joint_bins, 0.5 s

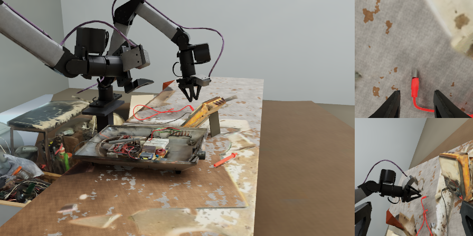R joints 53 99 59 33 2 60, 320 20 261, 62 77 -13, 32 -40 -86, 88. L joints 8 107 72 -43 7 34, 379 428 65, 21 -11 -97, -46 -89 0, 32. Camera 671 -977 448, -23 92 -31, 97 25 0

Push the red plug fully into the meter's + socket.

128 128 128 128 128 128 254 129 129 129 128 127 130 92
